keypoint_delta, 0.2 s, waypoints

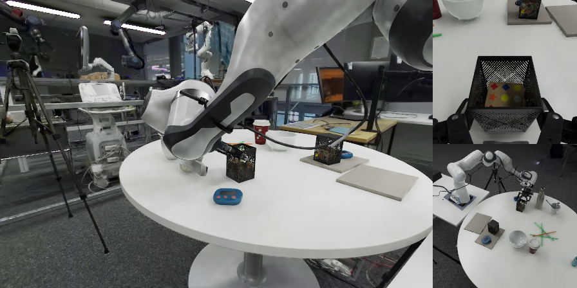R 72 219 660, 70 53 47, 56 0 -83, 72. Camera 300, 0 26 97, 100 -1 0

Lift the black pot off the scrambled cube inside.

R502481500523500468479500534
